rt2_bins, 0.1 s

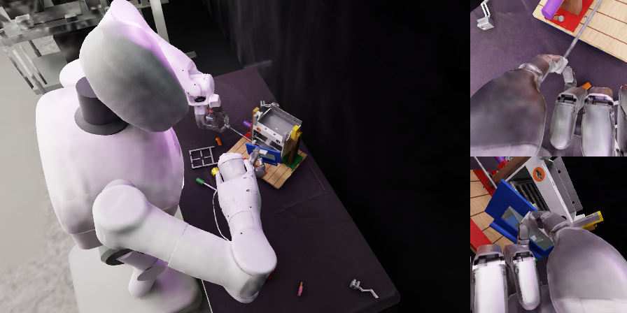R 445 0 148, 51 84 -18, -2 22 98, 8, tips -44 -86 191, -43 -101 191, -27 -77 96, -7 -80 91, 11 -88 81. L 408 212 85, 72 -45 -54, -68 -29 -67, 6, tips -43 88 188, -44 103 189, -27 77 97, -6 80 92, 12 87 83. Camera 120 -559 1063, 22 52 -83, 92 -40 -1

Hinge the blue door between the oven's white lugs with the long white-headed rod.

0 131 134 130 144 133 111 255 128 128 128 128 128 128 128 128 128 128 128 128 128 128 128 128 128 128 128 128 128 255 128 128 128 128 128 128 128 128 128 128 128 128 128 128 128
